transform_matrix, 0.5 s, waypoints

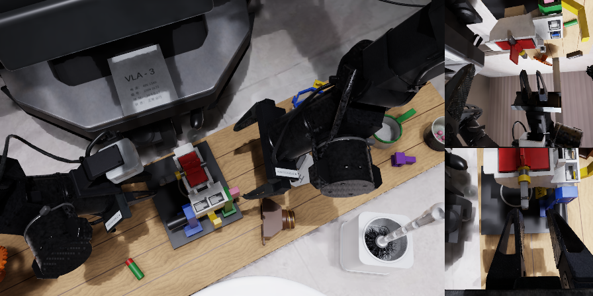R 231 -46 295, -3 72 -69, 100 8 4, 21. L 251 104 324, -13 -59 -80, 97 -22 1, 101. Camera 427 4 912, -33 12 -94, 34 94 0
right matrix: -0.082 0.996 -0.034 0.231 0.687 0.081 0.722 -0.046 0.722 0.036 -0.691 0.295; gripper: 0.021
left matrix: 0.183 0.975 -0.128 0.251 0.777 -0.223 -0.589 0.104 -0.603 0.008 -0.798 0.324; gripper: 0.101

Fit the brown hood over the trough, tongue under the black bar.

right matrix: -0.076 0.996 -0.049 0.228 0.687 0.089 0.721 -0.047 0.723 0.021 -0.691 0.295; gripper: 0.022
left matrix: 0.247 0.960 -0.134 0.252 0.765 -0.278 -0.581 0.105 -0.595 0.042 -0.803 0.323
